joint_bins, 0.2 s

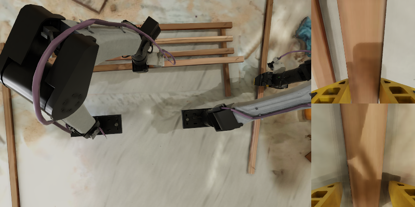R joints -67 133 76 -33 0 -56, 147 -587 12, -1 0 -100, -20 -98 0, 52. L joints -38 114 61 -35 0 52, 259 30 74, 2 -2 -100, -100 0 -2, 28. Camera 57 -1 674, 3 -3 -100, -7 -100 3

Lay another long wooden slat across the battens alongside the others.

128 128 128 128 128 128 142 128 129 128 128 128 128 0
